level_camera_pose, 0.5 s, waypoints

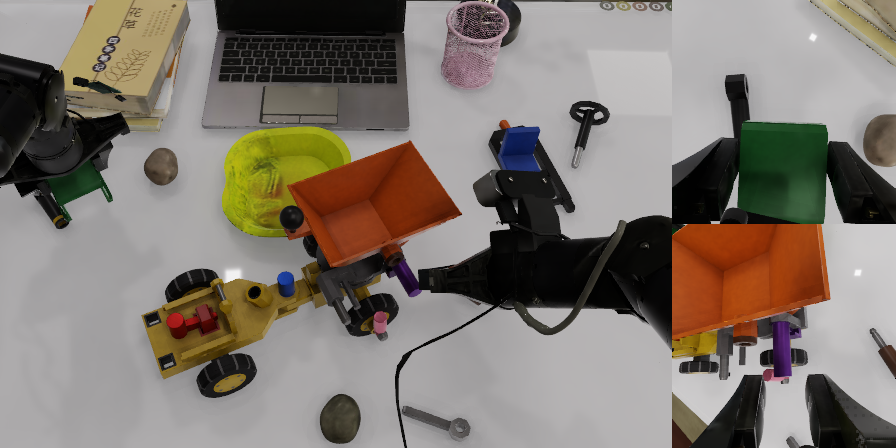R 110 588 336, -60 71 38, 80 49 34, 25. L -320 645 514, -16 94 32, 85 -3 52, 54. Camera 726, 0 83 56, 100 0 0
R527647334440571538580549534025 L420661379484594532585497552054

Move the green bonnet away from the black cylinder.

R527647334440571538580549534024 L423660348476596517554498584013
